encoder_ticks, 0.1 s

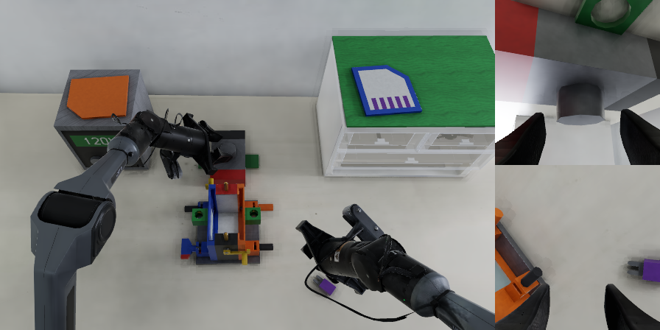R joints 32 81 -38 5 26 70, 248 -128 104, 33 25 -91, -60 -68 -41, 39. L joints -12 136 -102 -54 47 -90, 515 72 73, 28 -64 -71, 91 40 0, 55. Camera 4 4 865, 51 0 -86, 1 -100 0
2418,2975,1620,2109,2343,2842,39,1915,3594,883,1435,2585,1020,55

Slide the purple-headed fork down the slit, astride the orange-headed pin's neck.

2459,2965,1688,1957,2240,2874,40,1915,3594,883,1435,2585,1020,55
